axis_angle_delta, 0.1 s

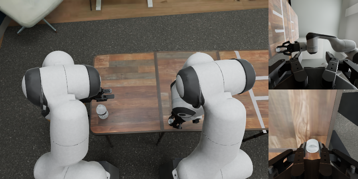R 291 -204 40, 0 35 -94, -100 -1 -1, 29. L 379 140 286, 0 -100 9, 0 9 100, 60. Camera -25 19 1199, 42 0 -91, -4 -100 -1

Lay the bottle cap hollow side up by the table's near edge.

right position: 0.0 0.0 -0.6; rotation: -0.90 0.44 0.05 0.6; gripper: 0.0
left position: 0.0 0.0 0.0; gripper: 6.0
